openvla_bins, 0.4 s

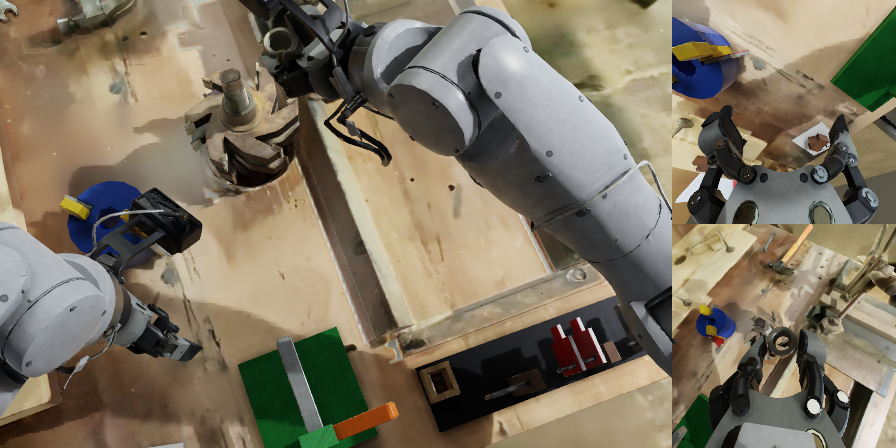R -57 -186 667, -64 -30 71, 63 -74 25, 43. L -206 102 700, 10 20 98, 80 56 -19, 119. Camera 798, 0 -32 -95

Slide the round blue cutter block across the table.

151 128 136 128 129 131 0 122 122 130 129 123 110 254
